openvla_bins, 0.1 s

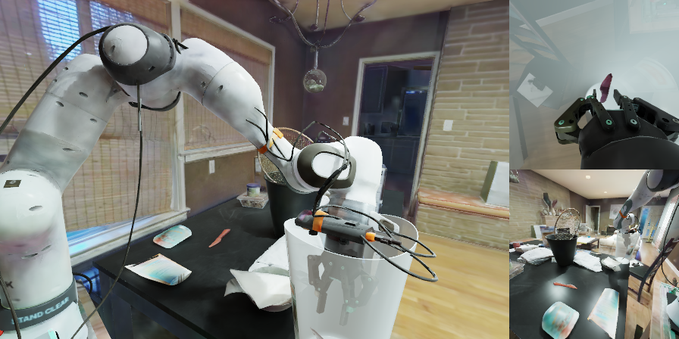R 149 277 478, -23 96 -13, -70 -7 71, 45. Camera 530, 2 -98 -21

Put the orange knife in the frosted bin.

128 128 128 128 128 128 128
